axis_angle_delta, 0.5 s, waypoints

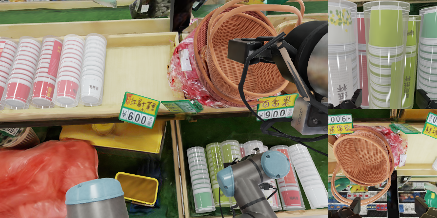R 395 -165 807, 85 0 -53, 0 100 0, 87. L 409 -304 181, 34 -2 -94, 5 100 0, 88. Camera 94 21 1046, 59 -3 -81, -6 -100 0

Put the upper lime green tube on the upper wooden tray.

right position: 0.0 0.0 0.0; gripper: 8.8
left position: 0.2 -0.2 -7.8; rotation: -0.15 0.99 -0.03 1.2
